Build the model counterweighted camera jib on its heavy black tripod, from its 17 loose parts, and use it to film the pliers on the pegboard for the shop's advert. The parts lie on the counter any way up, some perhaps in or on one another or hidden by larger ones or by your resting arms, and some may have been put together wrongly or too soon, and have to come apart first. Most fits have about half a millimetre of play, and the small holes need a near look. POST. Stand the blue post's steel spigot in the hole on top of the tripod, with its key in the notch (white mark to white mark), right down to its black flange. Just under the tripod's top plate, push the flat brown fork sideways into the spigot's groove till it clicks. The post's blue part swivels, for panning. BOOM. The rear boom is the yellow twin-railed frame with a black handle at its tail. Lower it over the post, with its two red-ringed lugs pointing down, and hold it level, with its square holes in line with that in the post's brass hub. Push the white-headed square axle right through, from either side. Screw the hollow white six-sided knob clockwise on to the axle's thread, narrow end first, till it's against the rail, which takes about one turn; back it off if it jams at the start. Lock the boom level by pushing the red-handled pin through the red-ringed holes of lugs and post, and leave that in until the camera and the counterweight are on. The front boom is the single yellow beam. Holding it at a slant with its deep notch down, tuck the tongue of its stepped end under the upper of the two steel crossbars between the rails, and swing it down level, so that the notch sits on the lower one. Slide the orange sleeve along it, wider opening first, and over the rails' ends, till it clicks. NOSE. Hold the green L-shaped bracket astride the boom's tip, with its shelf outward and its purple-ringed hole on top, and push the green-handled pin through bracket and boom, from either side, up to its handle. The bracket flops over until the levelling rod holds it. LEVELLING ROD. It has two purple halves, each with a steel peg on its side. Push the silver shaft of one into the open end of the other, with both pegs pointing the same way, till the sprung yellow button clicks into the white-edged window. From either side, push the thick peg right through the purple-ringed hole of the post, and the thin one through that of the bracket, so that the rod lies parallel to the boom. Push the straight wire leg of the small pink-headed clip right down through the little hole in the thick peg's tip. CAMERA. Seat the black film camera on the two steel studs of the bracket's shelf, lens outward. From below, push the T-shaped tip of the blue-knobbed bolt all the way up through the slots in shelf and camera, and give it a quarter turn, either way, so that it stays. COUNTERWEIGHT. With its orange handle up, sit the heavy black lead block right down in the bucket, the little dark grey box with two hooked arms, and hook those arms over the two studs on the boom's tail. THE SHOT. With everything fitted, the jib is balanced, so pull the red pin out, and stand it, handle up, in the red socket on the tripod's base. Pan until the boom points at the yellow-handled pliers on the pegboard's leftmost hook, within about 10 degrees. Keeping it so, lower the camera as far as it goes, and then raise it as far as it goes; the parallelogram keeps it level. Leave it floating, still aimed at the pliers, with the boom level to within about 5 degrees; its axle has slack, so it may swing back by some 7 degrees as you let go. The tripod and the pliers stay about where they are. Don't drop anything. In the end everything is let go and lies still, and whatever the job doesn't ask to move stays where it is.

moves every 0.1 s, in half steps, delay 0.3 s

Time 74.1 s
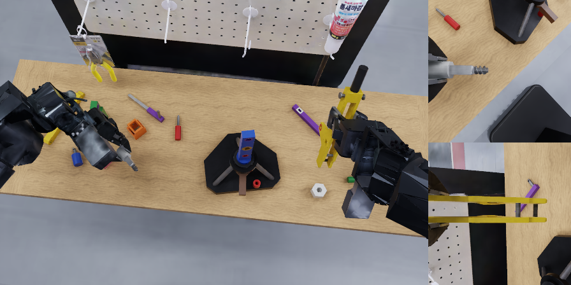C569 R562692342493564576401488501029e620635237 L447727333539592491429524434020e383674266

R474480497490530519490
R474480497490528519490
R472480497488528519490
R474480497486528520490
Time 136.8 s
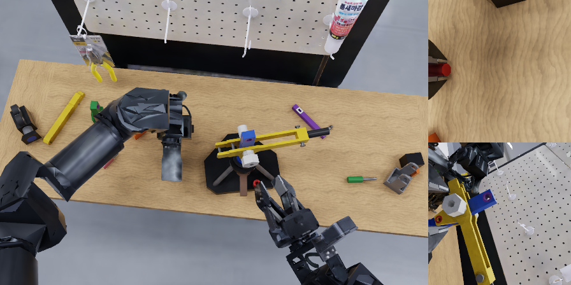C569 R526714313455502589581544539042e611685215 L475757357499596526400499500015e422679288

L502490500
L502480500
L500470502
L498466504
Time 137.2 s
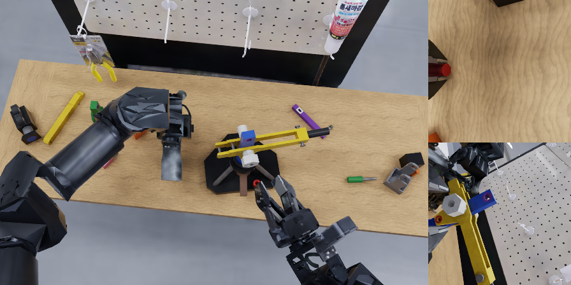C569 R526714313455502589581544539042e611685215 L475757357499597526400499500015e422679288

L498454504
L498446504
L499464506
L498486504
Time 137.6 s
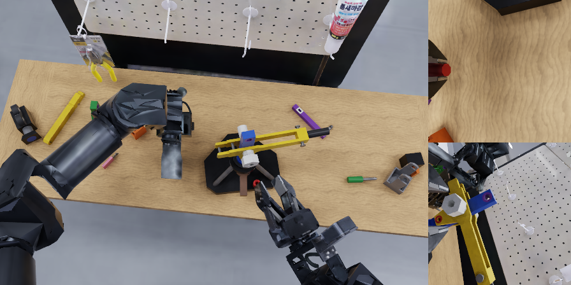C569 R526714313455502589581544539042e611685215 L475753357499597526400499500015e421678288

hold
hold
hold
R527494491500502502500 L509492487501498490490
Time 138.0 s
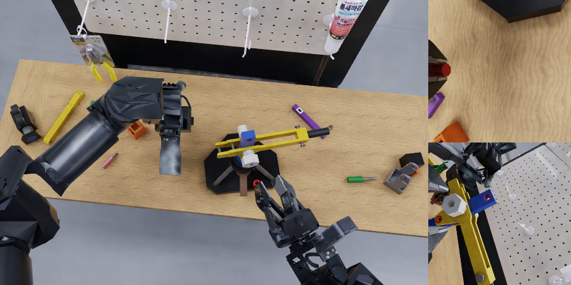C569 R526714313455502589581544539042e612684215 L475746357499597526400499500015e419677288

R556488482498504504500 L517488472502498480490
R566486477498506504500 L518490464502498478490
R542486483 L511496473501498486490
R542488483 L515496472500498484490
R556484482 L521490468502496478490
R566484479 L520490462502496478490
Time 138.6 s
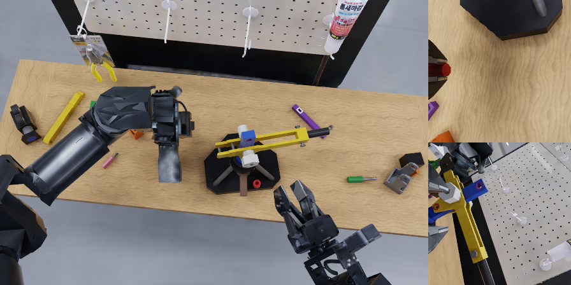C569 R536712310458501591581546537042e616677212 L479743353510596527401511499015e413680284

R542488483 L513496472501498486490
R542490483500498498500 L513496472500500484490
R554488478500494496500 L519488468502498478490
R564486477501494494500 L518490462502498478490
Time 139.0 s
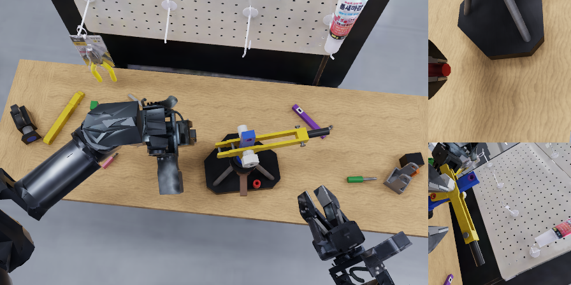C569 R548709307458501591581546537042e621666209 L483741347523593529403525497015e406684279

R542490483 L513496472501498486490
R517500492 L520492466502496480490
L533482452502496466490
L534488442502498464490
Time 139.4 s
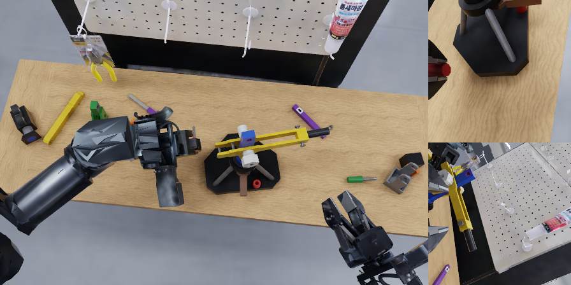C569 R559706303455501589580544540042e623656207 L487739341536588531408538497015e401687273

L530490444502496466490
L533490446502496464490
L535492448500496464490
L533494452500496466490
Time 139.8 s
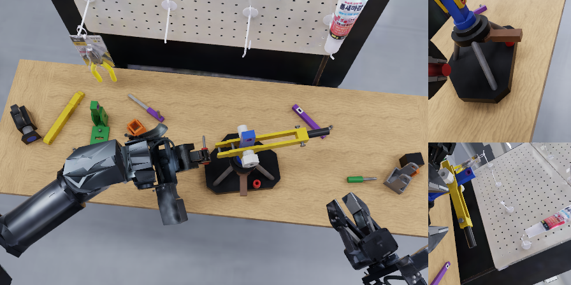C569 R560706302455502589581544540042e624654207 L493735333552578534418557496015e396690266

L535492454502496464490
L536494456502496464490
L536496458500498466490
L538496462500498464490
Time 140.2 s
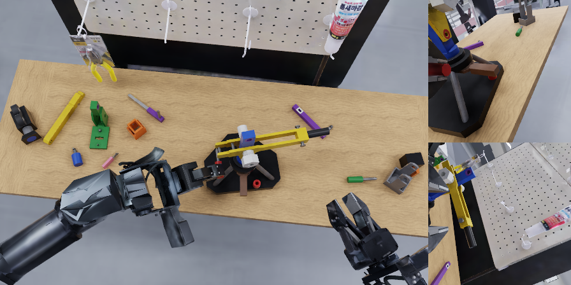C569 R560706302455502589581544540042e624654207 L502731323573558538439579496015e392695254

L538494464502496464490e521534450
L538498464500494464490e527534449
L537498466498496464490
L522504478498498480490
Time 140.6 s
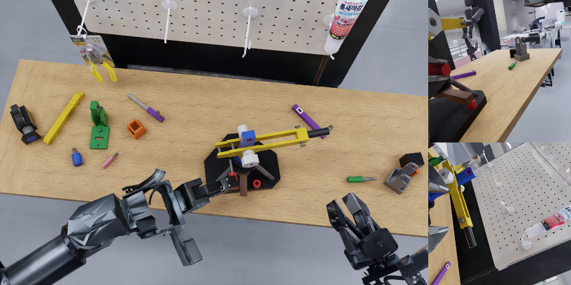C569 R560706302455502589581544540042e624654207 L510728315585535540463593498015e393700246

L521502488500496480490
L525494491503496474490
L523502488500498480490
L510502503499500492490
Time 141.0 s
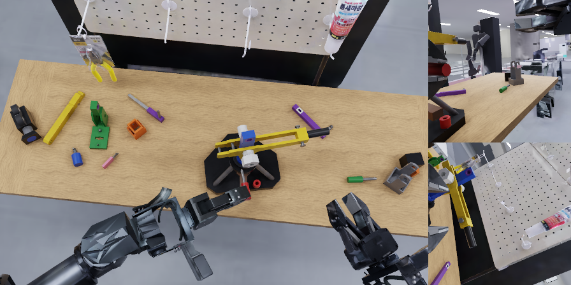C569 R560706302455502589580544540042e624654207 L516727310589515543484599498015e397705239

L501502514
L498498518
L498498518
L498498516
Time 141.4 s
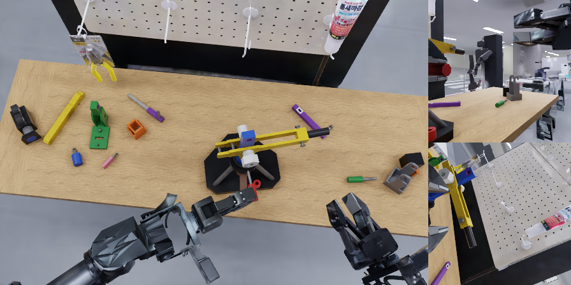C569 R560706302455502589580544540042e624654207 L519727310590505543495600498015e401707237

L500498516500498498490
L499498514
L501498508
L500496504
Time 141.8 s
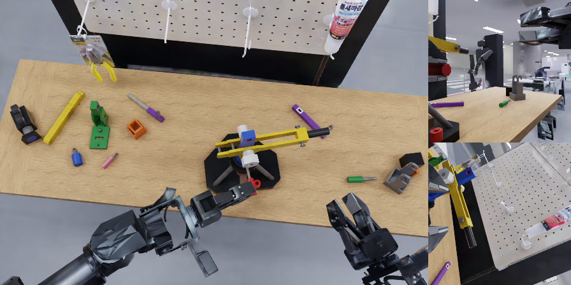C569 R560706302455502589580544540042e624654207 L518727313590505544495600498015e401707239

hold
hold
hold
hold
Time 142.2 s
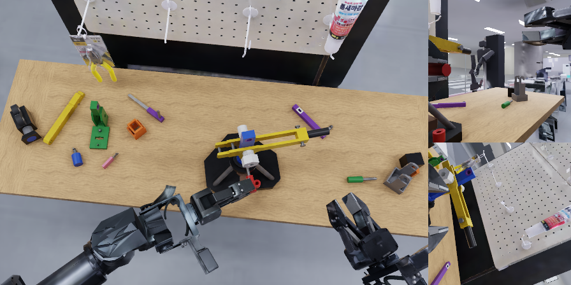C569 R560706302455502589580544540042e624654207 L518727314590505544496600498015e402707240

L500498504
L499498508
L499500510
L499500510
L499500510
L497500510
L499502506
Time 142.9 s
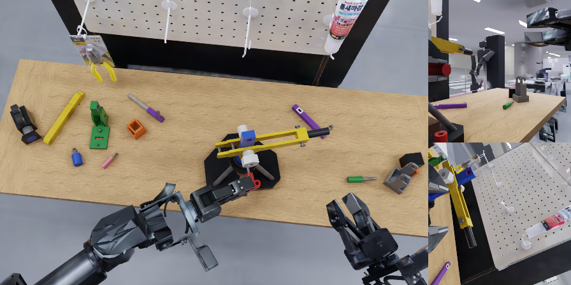C569 R560706302455502589580544540042e624654207 L518726315590505544496600498015e402707241

hold
hold
hold
L502500500
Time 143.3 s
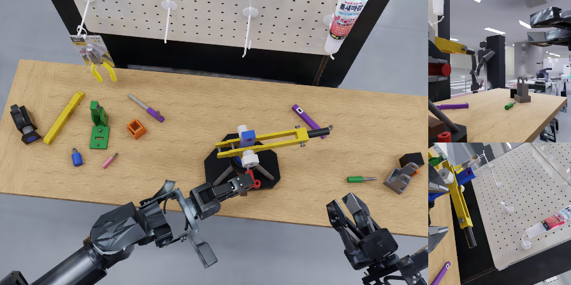C569 R560706302455502589580544540042e624654207 L518726317590505544496600498015e402707241

L506500501
L504502502
hold
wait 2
L502502500502498496490
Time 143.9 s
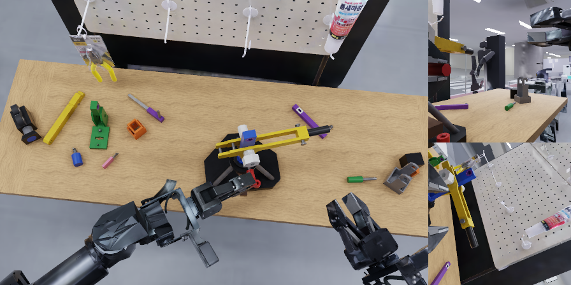C569 R560706302455502589580544540042e624654207 L519726317590504544496600498015e403707242

L502502502501496494490
L500502502
L498502504
L499502506
L499500508
L498500504
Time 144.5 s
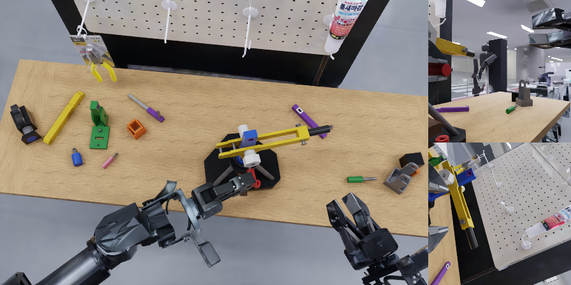C569 R560706302455502589580544540042e624654207 L519726318589502546499600499015e404708241

hold
hold
hold
hold
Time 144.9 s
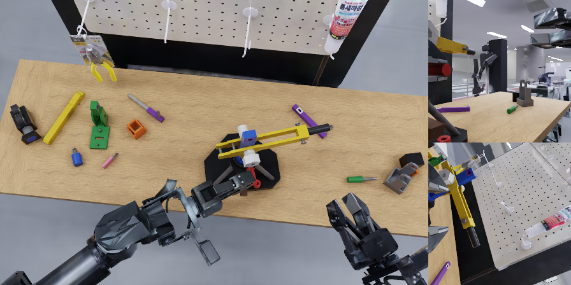C569 R560706302455502589580544540042e624654207 L519726319589502546499600499015e404708242

L500500500502498500490
L500500504
L501500506
L497500512
L496502517
L496502519
L498500514
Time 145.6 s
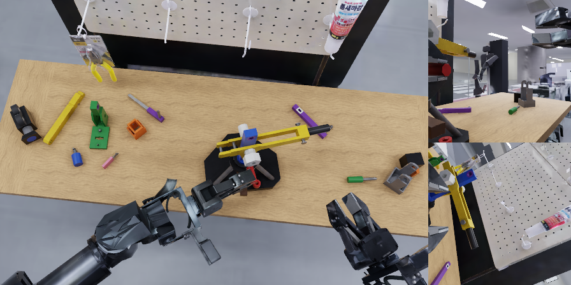C569 R560706302455502589580544540042e624654207 L519726319589501546499600500015e404708242

L497500510
L497500510
L497500512
L499500512
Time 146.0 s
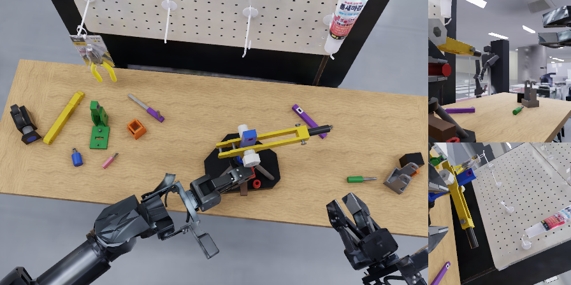C569 R560706302455502589580544540042e624654207 L518726322589501546499600500015e405707244

L501500506
hold
hold
hold
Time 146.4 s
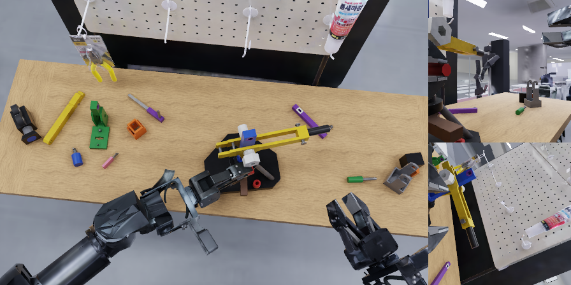C569 R560706302455502589580544540042e624654207 L517726324589501546499600500015e405707245

L500502500500500500514
L500502500500500500512
L500500500500500500510
hold
hold
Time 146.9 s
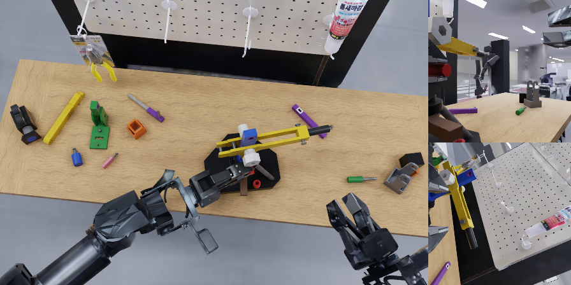C569 R560706302455502589580544540042e624654207 L517727325589501546499600500020e405707245

hold
hold
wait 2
L487500493
L477500488
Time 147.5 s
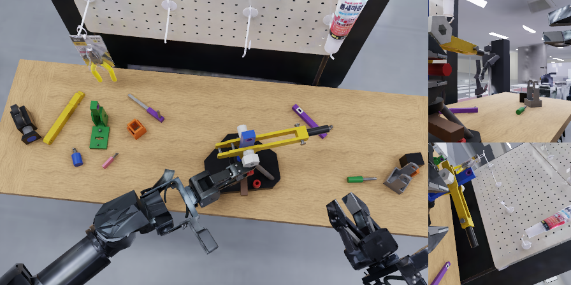C569 R560706302455502589580544540042e624654207 L517727325589501546499600500026e405707245

L456504483
L445504476496500500500
L433510491488492497500
L428514506481486494500
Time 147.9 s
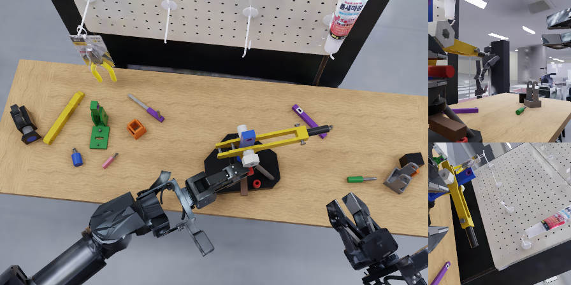C569 R560706302455502589580544540042e624654207 L514726323589500546500600500026e402706243

L443514508483488496500
L445514514481488494500
L438514523475484491500
L450514517483486494500
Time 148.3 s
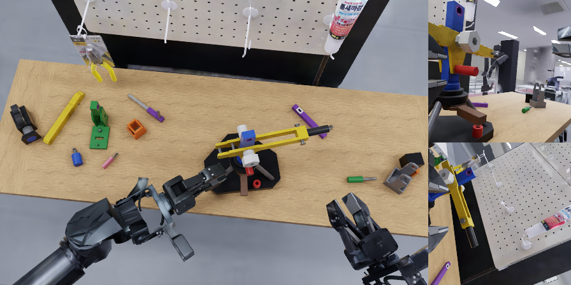C569 R560706302455502589580544540042e624654207 L502727322586502551503600491026e395703238

L449514515483486494500
L440514520475484491500
L450512517483488496500
L450512517483488496500
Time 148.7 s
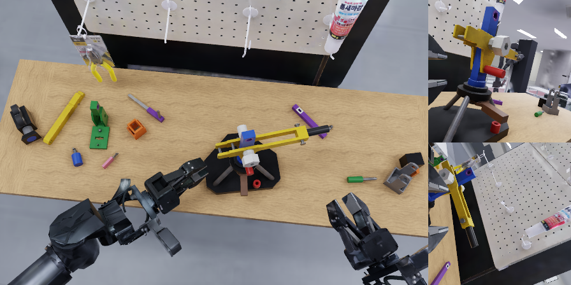C569 R560706302455502589580544540042e624654207 L491729326580505559511597477026e391701235

L440514522477484490500
L450512517483486494500
L449514515481486496500
L440514520477484492500
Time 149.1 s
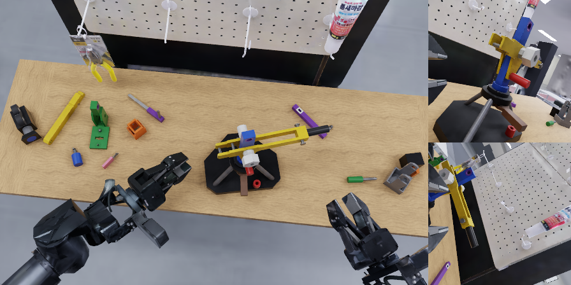C569 R560706302455502589580544540042e624654207 L481731331575509566520591464026e388699232

L452510517483488494500
L450512517481488494500e496498482
L436514523477482492500e496498480
L450510517483486494500
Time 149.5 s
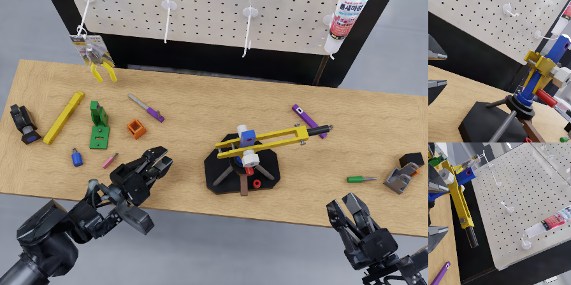C569 R560706302455502589580544540042e624654207 L470733335568515572530584454026e386698229

L455510515483488494500
L438512523477484490500
L450508517483486494500
L450510517483486496500
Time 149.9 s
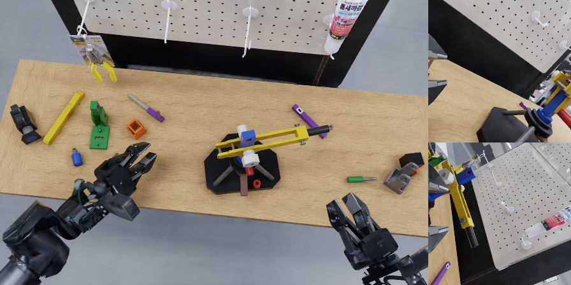C569 R560706302455502589580544540042e624654207 L460735339562523575539575446026e385697227

L442514520477484490500
L450508519483488494500
L450510517483488496500
L438512523477482492500
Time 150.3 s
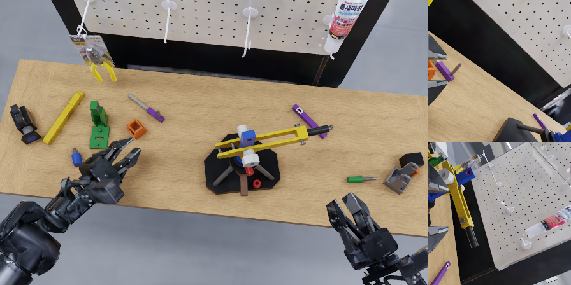C569 R560706302455502589580544540042e624654207 L449737343555531578550563440026e384696226

L448506520483486494500
L450504521485488494500
L438512525477484492500
L448504522483486494500
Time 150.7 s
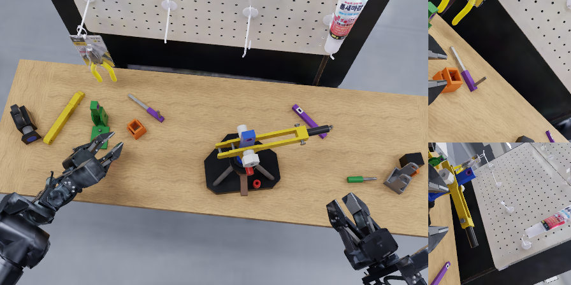C569 R560706302455502589580544540042e624654207 L438740347549539578559550437026e383695226

L450502523485486494500
L438512525477484492500
L450504523485486494500
L448500526485486494500
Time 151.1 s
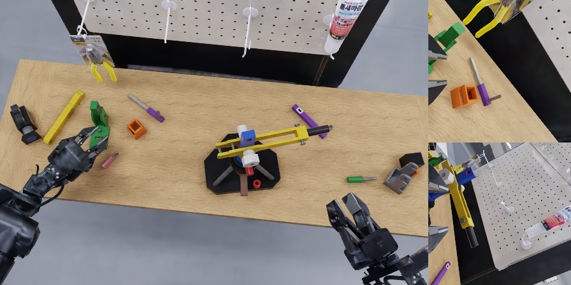C569 R560706302455502589580544540042e624654207 L428742351544547576568538437026e382694229

L438510525477484490500
L448500524485486494500
L450498523485486496505
L450506521481486494505
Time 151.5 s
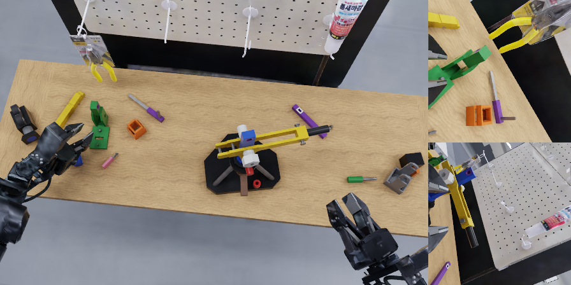C569 R560706302455502589580544540042e624654207 L418745355539557572576523440026e382694233

L448500526485486494500
L470498517492492497500
L475498513494494497500
L475502511492494497500
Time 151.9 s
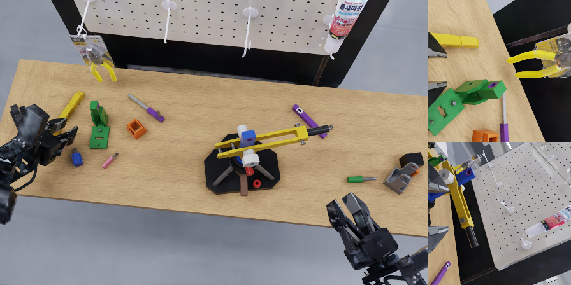C569 R560706302455502589580544540042e624654207 L408746359535564568583512446030e382693239

L471504511492492497500
L479500510494494497500
L483502508494496499500
L485502506494496499500
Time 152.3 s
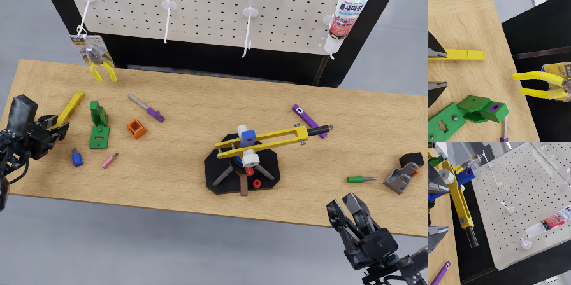C569 R560706302455502589580544540042e624654207 L402747361534567566586506449030e383692243

L483502506496496498500
L483500506496496498500
L487502505
L492500505
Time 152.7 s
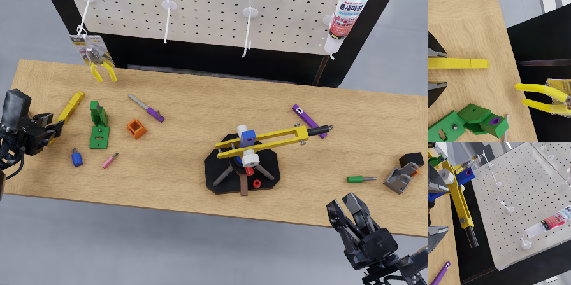C569 R560706302455502589580544540042e624654207 L399747362533570564588502452030e383691246

L496500500
hold
hold
hold
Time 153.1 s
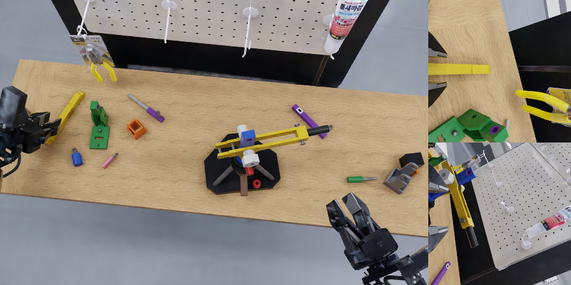C569 R560706302455502589580544540042e624654207 L397747363533570563588501453030e384690248

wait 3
L506516515498498500500
L513532529
L521532530
L519526526
L514518521
L514516517
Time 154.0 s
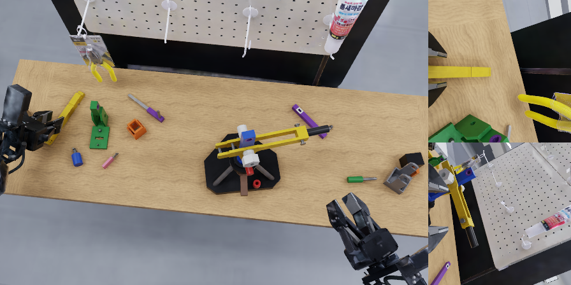C569 R560706302455502589580544540042e624654207 L398751366532571563589501454030e386691251

L507508509500500498470
L506504503500500498470
L502500502500500500482
L502500502500500500485
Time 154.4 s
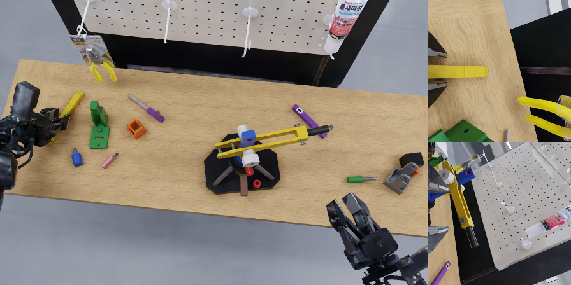C569 R560706302455502589580544540042e624654207 L400755370532571563589501454025e389692255

L502500502500500500485
L502502500500500500485
L502492500
L502482500
L500472502
L500468502
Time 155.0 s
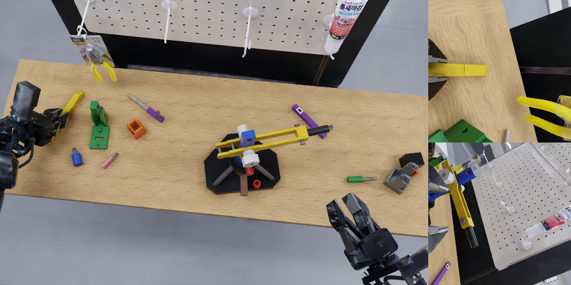C569 R560706302455502589580544540042e624654207 L400755370532571563589501454016e390692255

L500458502
L500448502
L498466502
L498488502
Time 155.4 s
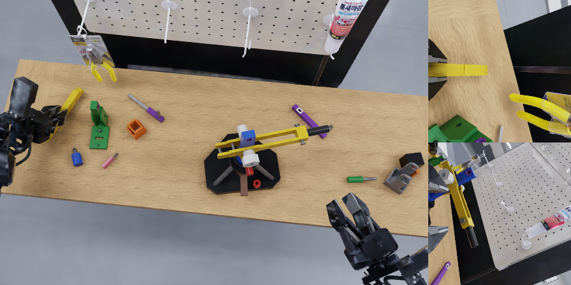C569 R560706302455502589580544540042e624654207 L401750370532571562589500454016e388691255

hold
hold
L510460477492508497490
L519420456485516496490
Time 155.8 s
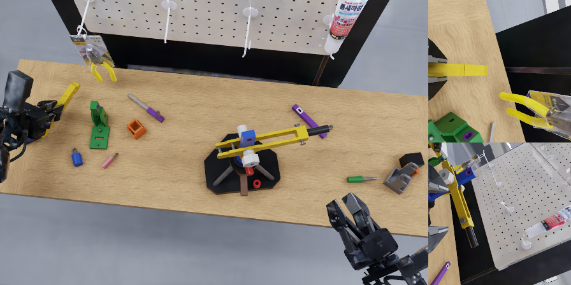C569 R560706302455502589580544540042e624654207 L401744370532571563589501454016e386689254

L532398460490524497490
L548408463490526497490
L567422465490528499490
L579430467492532501490
L578450474494530501490
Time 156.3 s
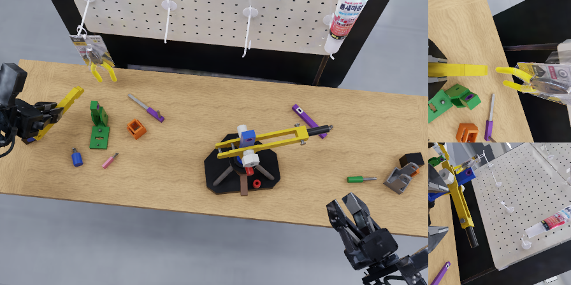C569 R560706302455502589580544540042e624654207 L407730362542575550582492443016e380682254

L568464481494524503490
L564472479494522503490
L539478490498514500490
L537484486498516502490
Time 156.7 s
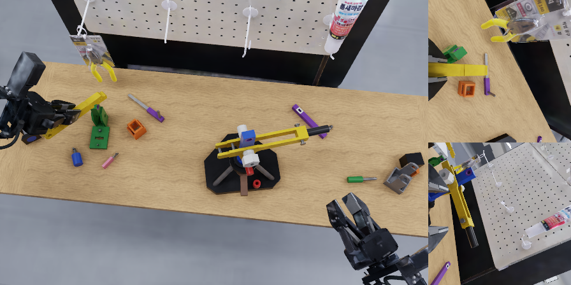C569 R560706302455502589580544540042e624654207 L422719354551578535568487428016e378676258

L552484474495522507490
L564480473495524507490
L560472474503520506490
L559468468507520507490
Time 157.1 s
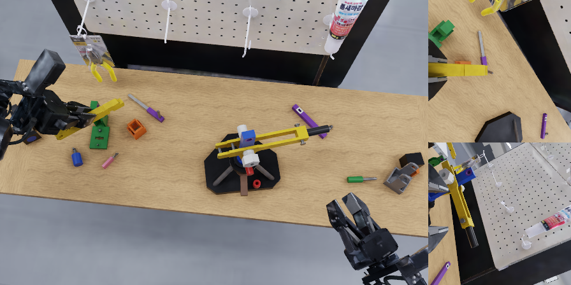C569 R560706302455502589580544540042e624654207 L431715350554580525558485420016e379673262

L558468464507520509490
L534480478507512505490
L536480478507510505490
L547478467507512509490
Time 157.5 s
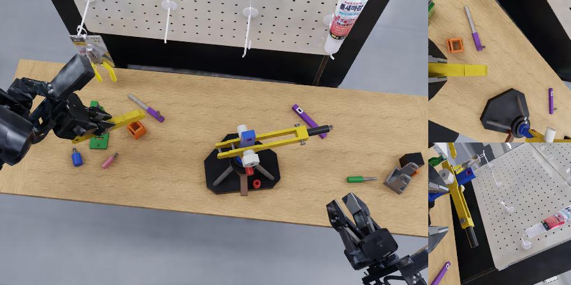C569 R560706302455502589580544540042e624654207 L443710343553583517547489412016e380671266

L560470461511518511490
L538480476509512507490e503484514
L537492472503510508490e508484519
L542498461499510514490
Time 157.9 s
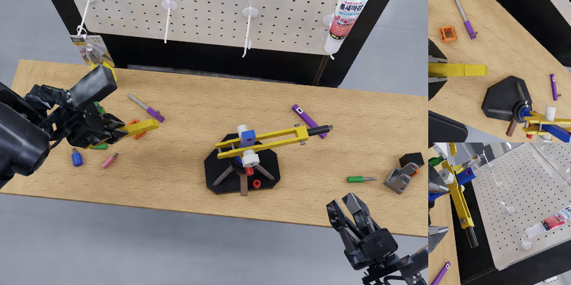C569 R560706302455502589580544540042e624654207 L451706337549586517540495408016e382670268

L557496452498516514490
L539494474501512508490
L543482485501508506490
L552478482497508508490
